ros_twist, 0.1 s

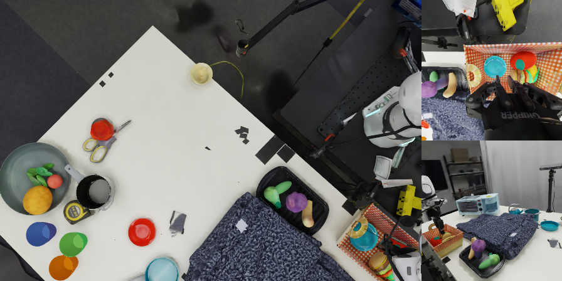R 327 226 114, -1 -11 -99, 1 99 -11, 28. Camera 551 -309 1215, -10 -9 -99, -67 74 0

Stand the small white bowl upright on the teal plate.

twist: {linear: {x: 0.001, y: -0.001, z: 0.005}, angular: {x: 0.00, y: 0.00, z: 0.00}}
gripper: {position: 0.028}
